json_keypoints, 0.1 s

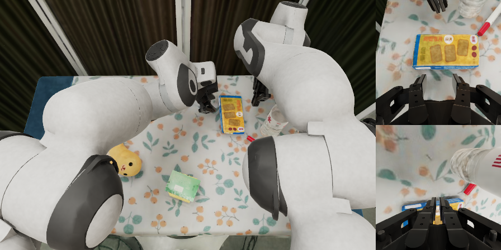R 625 -265 84, -35 11 -93, -94 -4 35, 8. L 619 -110 80, 2 -49 -87, -100 -5 0, 42. Camera 188 -31 876, 40 0 -92, 0 -100 0
{"right": {"points": [666.9, -278.7, 195.6, 638.0, -264.7, 79.1, 612.1, -265.9, 88.6]}, "left": {"points": [616.3, -51.4, 184.5, 587.8, -111.0, 79.6, 649.6, -108.2, 79.5]}}

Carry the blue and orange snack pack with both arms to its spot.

{"right": {"points": [666.8, -278.6, 195.6, 638.0, -264.7, 79.1, 612.1, -265.9, 88.7]}, "left": {"points": [616.2, -51.8, 183.7, 587.7, -111.8, 79.1, 649.5, -108.9, 78.9]}}
